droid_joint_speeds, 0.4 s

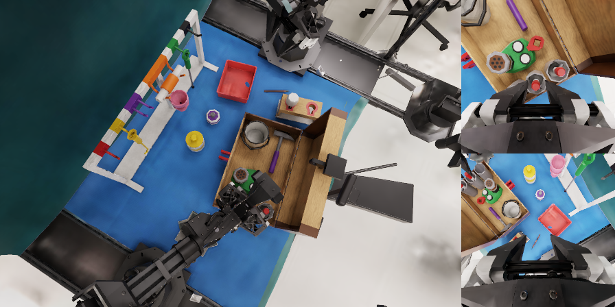R joints 22 -43 34 -23 80 50, 3 -254 281, 25 43 -87, 87 -49 0, 49. L joints -25 -2 36 -4 34 0, -141 125 94, -12 -33 -94, -95 33 0, 35. Camera -118 201 891, 12 -22 -97, -87 -49 0

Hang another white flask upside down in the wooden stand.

[0.00, 0.00, 0.00, 0.00, 0.00, 0.00, 0.26, 0.00, 0.01, 0.00, 0.00, -0.01, 0.00, 0.48]
